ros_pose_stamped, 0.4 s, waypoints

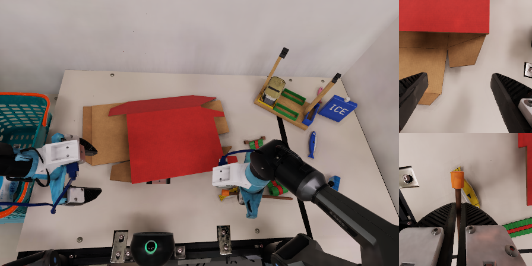R 162 -198 55, -3 -2 -100, 99 -13 -3, 7. L 221 200 89, 16 -59 -79, -98 -19 -5, 92. Camera 2 -1 711, 47 -12 -88, -5 -99 10
right_pose: {position: {x: 0.1618, y: -0.1984, z: 0.0551}, orientation: {x: -0.751, y: -0.660, z: 0.020, w: 0.002}}
right_gripper: {position: 0.0071}
left_pose: {position: {x: 0.2206, y: 0.1996, z: 0.0892}, orientation: {x: 0.727, y: -0.607, z: 0.262, w: 0.186}}
left_gripper: {position: 0.0916}

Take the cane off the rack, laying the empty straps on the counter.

right_pose: {position: {x: 0.2216, y: -0.2780, z: 0.0696}, orientation: {x: -0.885, y: -0.465, z: 0.002, w: -0.007}}
right_gripper: {position: 0.0000}
left_gripper: {position: 0.0922}
